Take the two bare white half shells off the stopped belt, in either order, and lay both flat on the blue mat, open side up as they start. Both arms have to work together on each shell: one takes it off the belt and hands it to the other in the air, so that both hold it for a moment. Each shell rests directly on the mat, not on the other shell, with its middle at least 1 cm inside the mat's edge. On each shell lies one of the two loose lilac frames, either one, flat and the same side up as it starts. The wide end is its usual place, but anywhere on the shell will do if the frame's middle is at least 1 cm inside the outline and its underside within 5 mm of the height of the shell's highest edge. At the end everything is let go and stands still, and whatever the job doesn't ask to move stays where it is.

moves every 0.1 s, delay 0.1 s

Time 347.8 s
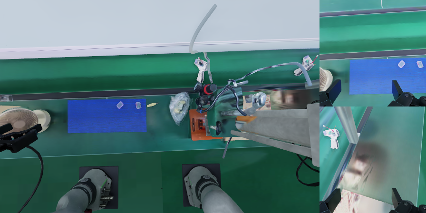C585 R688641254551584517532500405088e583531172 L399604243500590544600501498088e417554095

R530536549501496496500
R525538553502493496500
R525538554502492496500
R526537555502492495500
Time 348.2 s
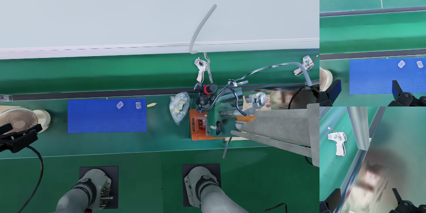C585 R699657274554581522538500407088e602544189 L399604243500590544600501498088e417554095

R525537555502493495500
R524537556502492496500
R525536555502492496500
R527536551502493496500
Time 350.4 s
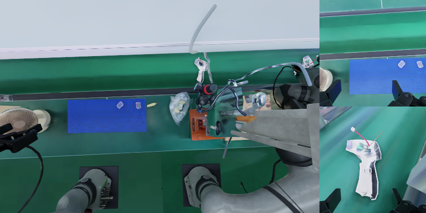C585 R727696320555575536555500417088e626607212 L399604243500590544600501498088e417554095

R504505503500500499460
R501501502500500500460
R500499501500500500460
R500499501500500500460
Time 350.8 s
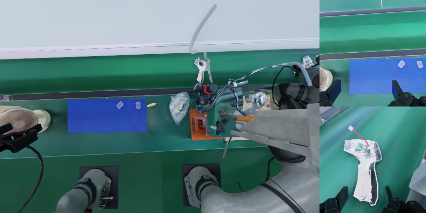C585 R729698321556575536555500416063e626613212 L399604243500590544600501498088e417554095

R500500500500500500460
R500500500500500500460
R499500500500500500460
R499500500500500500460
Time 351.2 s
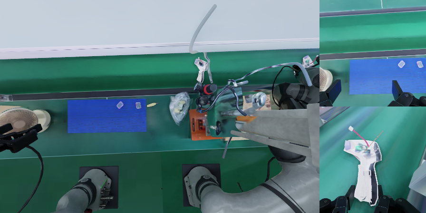C585 R729698321556575537555500416043e626613212 L399604243500590544600501498088e417554095

R498496499500500501460
R497493497
R488484492498499504490
R480478488496498506490
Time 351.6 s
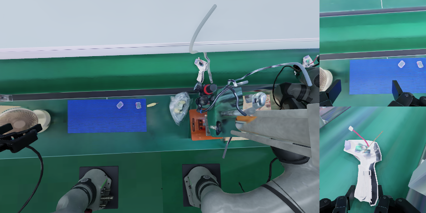C585 R727696320554576536555500417043e626605211 L399604243500590544600501498088e417554095

R467469480493497509490
R459466473492497511490
R455466463492498512490
R458465456492499512490
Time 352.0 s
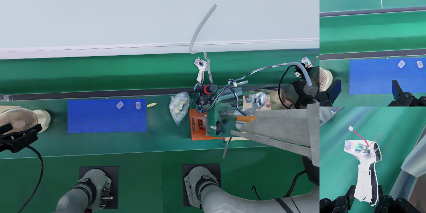C585 R715684312543585530558500418043e625583205 L399604243500590544600501498088e417554095

R465465448493500511490
R469464444493501510490
R472465441494502510490
R471465443494502510490
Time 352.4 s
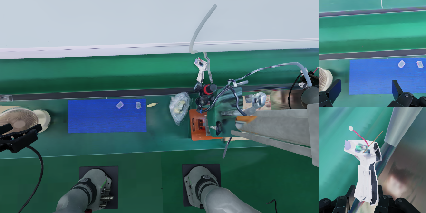C585 R700667288529594519556500417043e618556190 L399604243500590544600501498088e417554095

R472464443494501510490
R472464443494502510490
R472464443495502510490
R472464444495502509490
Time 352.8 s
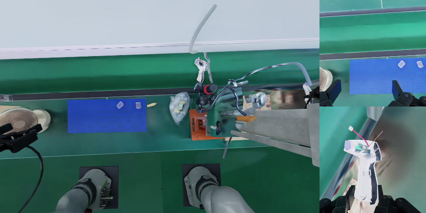C585 R690654267517598511554500416043e606542178 L399604243500590544600501498088e417554095

R470464445495498508490
R467464448495495508490
R462465451496489506490
R460465453497483505490
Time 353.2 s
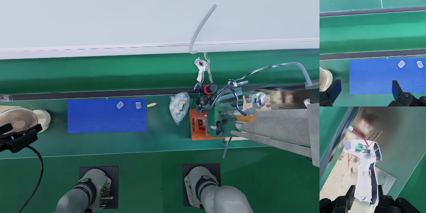C585 R677639244505600503558500419043e586532171 L399604243500590544600501498088e417554095

R455466454498479503490
R454466455499477502490
R454466457499476502490
R453466457498476502490
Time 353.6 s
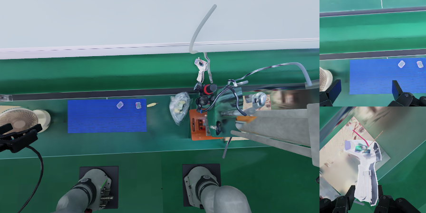C585 R659624225501600500581500442043e559529167 L399604243500590544600501498088e417554095

R455466457498476501490
R454467456498476501490
R454467455497476501490
R455466455497476501490
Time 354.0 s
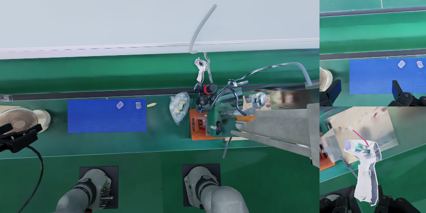C585 R640610207499600497597500475043e534534157 L399604243500590544600501498088e417554095

R455468458498476500490
R453469460498475500490
R448476471499474499490
R444480481500473500490
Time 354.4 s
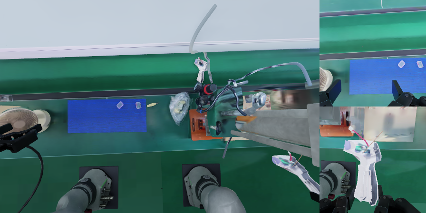C585 R621596191500600494599500513043e516546143 L399604243500590544600501498088e417554095

R438490496502471500490
R434494504503471501490
R431498511504470502490
R431498512504470503490
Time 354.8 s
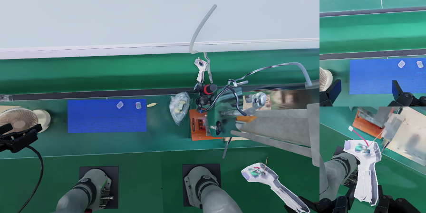C585 R594591190501600498584500554043e509562122 L399604243500590544600501498088e417554095

R432498514504470504490
R432498514503470504490
R434503516502475504490
R436509518502479504490
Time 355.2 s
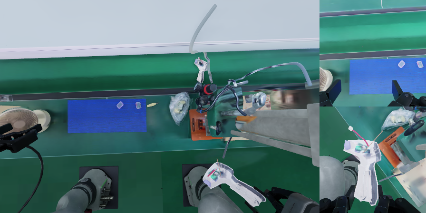C585 R564591196495600503551500586043e516572105 L399604243500590544600501498088e417554095

R443522523502488505490
R447530527503495505490
R451539530503500506490
R453543531503503506490
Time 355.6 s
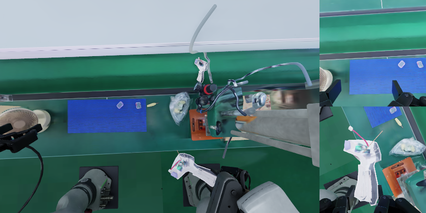C585 R538602207486599505536501593043e520576099 L399604243500590544600501498088e417553096

R454545532503505506490 L504506503499503500500
R453544533503505506490 L508513505498506500500
R452544532503504505490 L517528513496512500500
R452544533503504506490 L523538518494516500500
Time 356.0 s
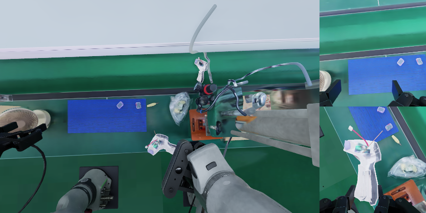C585 R521618218478597509541500591043e519578099 L402608244502591542600502491088e415551099

R452544533503505506490 L531549523492520500500
R453544533503505506490 L533553526492523502500
R453544534504504506490 L534554526492524502500
R453544536505505508490 L532553526493523503500
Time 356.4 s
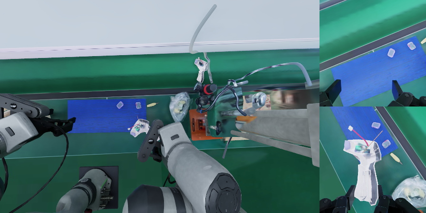C585 R501637231471594515546500589043e516575103 L415629253511595529592502460088e407537118

R455544539506505510490 L529549524494523503500
R457544540507505511490 L528548522495522503500
R458543542508505512490 L523540518496519502500
R457543543508504513490e470502541 L519533516497516502500
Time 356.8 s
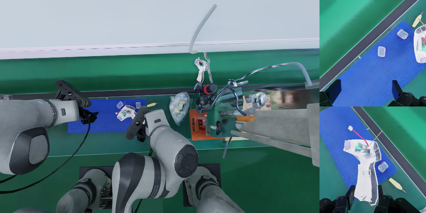C585 R482654246458587526553500585043e508572113 L427651261513598516573501432088e406528147

R463539539508504512490e471510538 L512521510498511501500
R468534535507504511490 L508514507499507501500
R477523523506503507490 L503505503500503500500
R484516515504502504490
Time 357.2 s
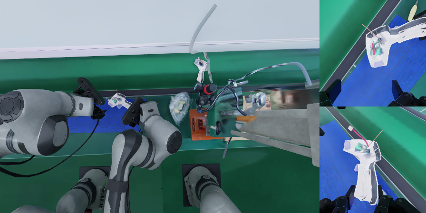C585 R468669261447576537557501582043e497576127 L432659265513599511562501422088e410528161

R493505506
R498501502
hold
hold
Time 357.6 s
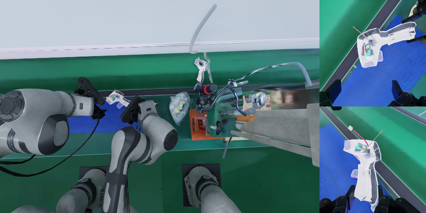C585 R465672264445574539558500581043e495579129 L432660265513599511562501422088e410528162

hold
L503503502500500501500
L505506504
L510513508500500503500
L513518511500500504500
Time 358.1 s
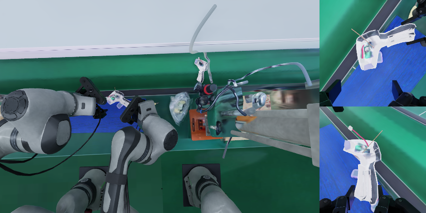C585 R465672264445574539558500581043e495579129 L433661266512599511562501421088e411528164

L514522512500501504500
L512523511
L507520508
L505517505
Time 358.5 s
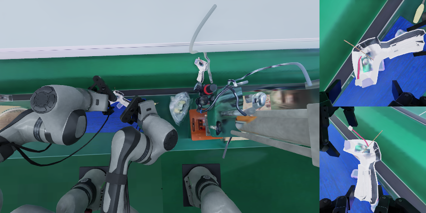C585 R465672264445574539558500581043e495579129 L438669270508599511561503421088e416530174

L503511503500500500460
L501508502500500501460
L502503501500500500460
L501502501500499500460
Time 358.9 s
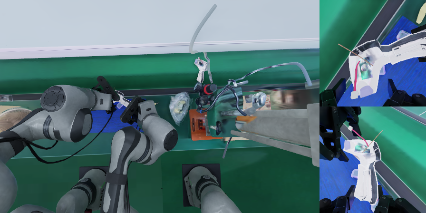C585 R465672264445574539558500581043e495579129 L440674271508599511561504421070e418531178

L500501501500500500460
L500501501500500500460
L500501500500500500460
L500501500500500500460
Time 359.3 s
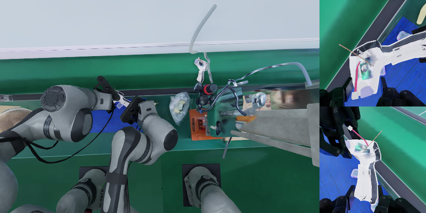C585 R465672264445574539558500581043e495579129 L440674271508599511561504421052e418531178

R500499500500500500540 L500501500500500500460
R500499500500500500540
R500498500500500500540
R502498499500500500538
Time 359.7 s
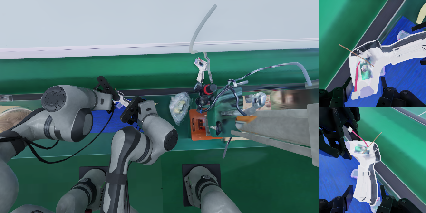C585 R465672264445574539558500581055e495579129 L440674271508599511561504421052e419531178

R506494495500500500529
R511489491500500500521
R514482489498503497512 L498500499
R516479490496507495500 L495501499500501500490
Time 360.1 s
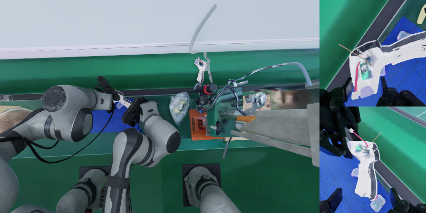C585 R468669262446574540559500581087e497577127 L440674271508599511561504421052e418531179

R509487503493514493500 L482505497500506500490
R504499513492518491500 L471509495500509499490
R499516533492522491500 L453516490500513498490
R497526544492525492500 L445520488500517498490
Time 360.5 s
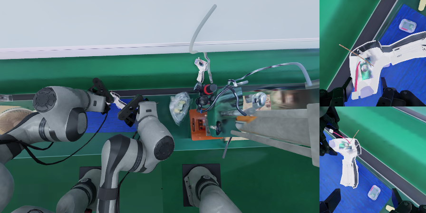C585 R471665264462582542575501566089e498575126 L430677269510599510553503415052e417531180

R509530550493528494500 L440524485500518498490
R518524549495529496500 L442525485500518498490
R533515545497530498500 L451528486499515498490
R542511543498532499500 L458530488499512498490
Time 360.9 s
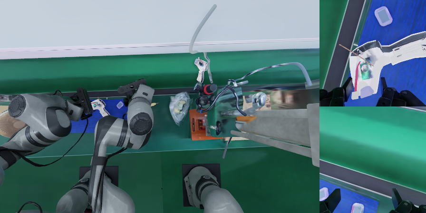C585 R479676286488588545597500524089e488586145 L403688261515599505527501404052e413534187

R547510544498532499500 L474526495500508499490
R547511544498532499500 L484523497500505499490
R547510545498532499500 L495514500
R547510544498532499500 L497509500
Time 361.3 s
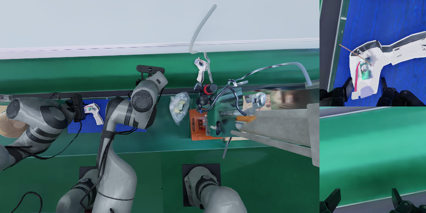C585 R497679302508589544598501482089e485594159 L396697259517598503519500402052e410538195

R546509543498532500500 L498503501500500500528
R546509542499532500500 L498502501500500501529
R544508538499533499500 L498501501500500501529
R541507533499533498500e517509552 L499499501500500501521
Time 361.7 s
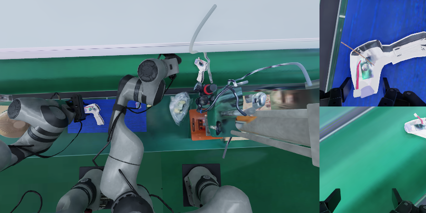C585 R517682320526590535578501438089e487603180 L395698260517598503519500402063e410538196

R537505525500534498500e519503547 L504491501500498501512
R535503521500534498500 L509484501500497501500
R534503515499534497500 L524477502499492502500
R533504516500534496500 L535476503498488504500
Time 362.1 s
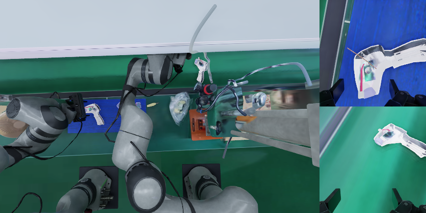C585 R534683330541589518538501408089e495606200 L398693261516599504523501403080e411537192

R534504516500534496500e539502550 L547482506498485505474
R519502510499519498500e528493533 L532492503499489504474
R518501511499519499500 L530496504498489504477
R509503501500515499500 L519497503498490503487
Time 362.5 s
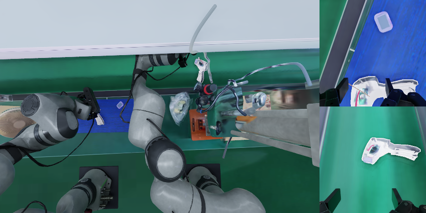C585 R545684336547588500499500400089e508608217 L414687263510599505541500409062e416533186

R522510505498516497500 L540498507498487504500
R529512507500521498500 L549503507497481505500
R531514503498517498500e542504529 L554508509496482506500
R528515502498510499500e531502519 L547510510496485505500
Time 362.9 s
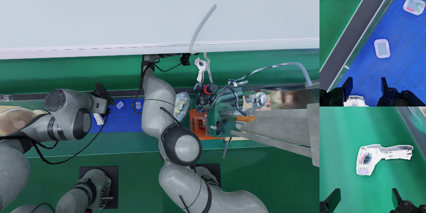C585 R555687337547587487473500404089e519610226 L432687265504600503560500420054e422534187

R514513495500505499500 L524508507498490504500
R507511494 L514503504499494502500
R503507495 L505501501500497501500
R502505497
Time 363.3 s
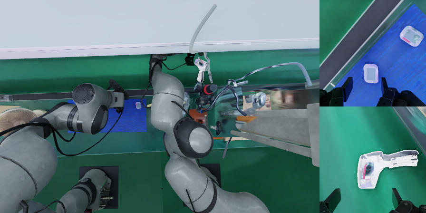C585 R561691337547587484467500406089e525610230 L443690268500600500570500429054e429537191

R501503499
R501503499
R501503499
R501503499
R500502499
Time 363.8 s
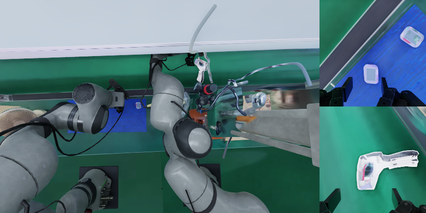C585 R562691337547587484467500406089e525610229 L443690268500600500570500429054e429538191

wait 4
R502503499 L502503500
R504505498 L503505500499499500500
R507510497499499500500 L504510499
R509513496 L505513499
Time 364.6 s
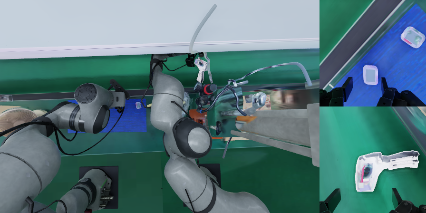C585 R563693336547586483466500406089e525611229 L443691268499600500571500429054e430538192

R509514496 L504515499
R508514496e497495499 L503514500
R504509498500499500460e499492499 L501509501500499499460
R502504499500499500460 L501505501500499499460
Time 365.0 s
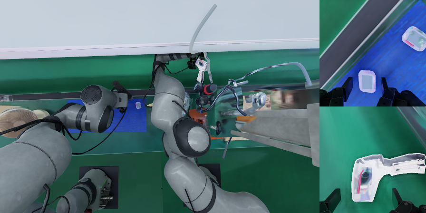C585 R566699335548586483468499405086e525612229 L445698267499600500571500430051e432541196

R501501500500500500460 L501501500500500499460
R500501499500500500460 L501500500500500499460
R500501499500500500460 L501500500500500499468
R500500500500500500460 L500500499499500500473
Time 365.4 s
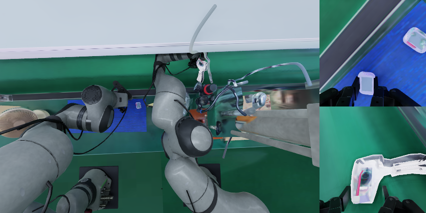C585 R567699335547586483468499405056e525611229 L445698267500600500572500430027e433542197

R500500500500500500460 L501500499499500500473
R500500500500500500460 L500500499500500500473
R500500500500500500460
hold
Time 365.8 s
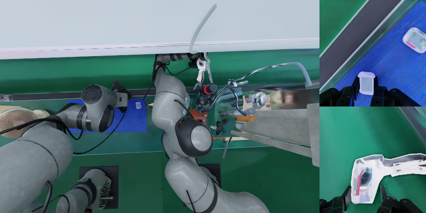C585 R567699335547586483468499405053e525611229 L445698267500600500572500430027e433542197

hold
hold
R499497500 L500495499
R497493500 L499490499
R488485496500495499490 L490482499500504500490
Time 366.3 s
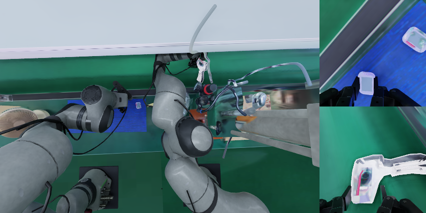C585 R566698335547586483468499405053e524610228 L445697267500600499572500430027e432541196

R480480492500490498490 L481479498500506500490
R465476483500482496490 L463480495500511500490
R458475478500476496490e444472451 L452482493500515500490
R451474473501471495490e442470437 L442488491500517500490
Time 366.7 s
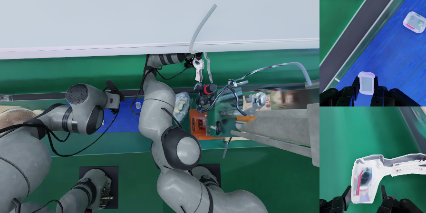C585 R555691332552585492487499401053e512604219 L434690266500600499562499422027e425537190

R448474470501467495490 L440492491501519499490
R447476469502466495490 L447503492501516499490
R448476469503467496490 L454509494501513500490
R451477467502470497490 L473514497500508500490
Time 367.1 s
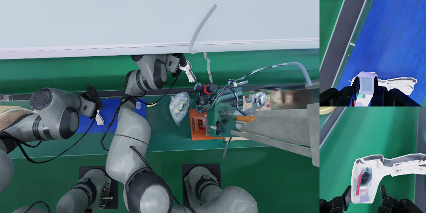C585 R531681320555581521536499407053e493593192 L410688262500600499541499409027e416534187

R453479464502471498490 L483516500500504500490
R454482459501474500490 L494512502
R456485455501476501490 L498507502
R456485453500477501490e508472445 L500501502501501500524
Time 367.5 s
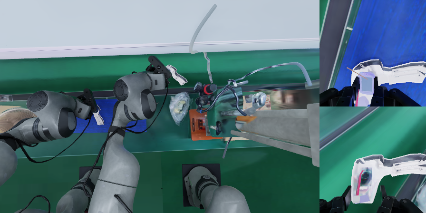C585 R509673305543579543571499430053e489582166 L404694261500600498536499407027e416536192

R456485454500477501490e513473449 L500500502501501500524
R457487452499477501490 L499500501501500500524
R457487452499478502490 L500500501500500500517
R463489451499480502490 L500499501500500500508
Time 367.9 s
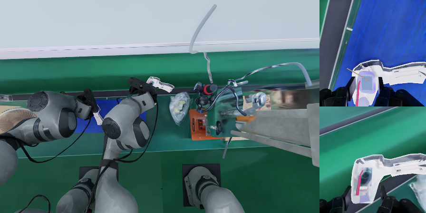C585 R489669285525580554591499459053e495570146 L404694261500600499536499407047e416536192

R466493448498481501490 L500497502
R473500443498483501490 L504489500
R477503441497485501490 L509482499
R482506439497487501490 L524473496500501502500
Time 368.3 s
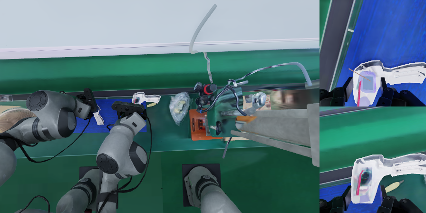C585 R473668258507583556599499489053e508558131 L406690261500600499536499407051e415535188

R482506439497488501490 L534471493499502503500
R485506446497489501490 L551471491499502504500
R488505453497490501490 L557472491499502504500
R492503470498494501490 L563473490499503505500
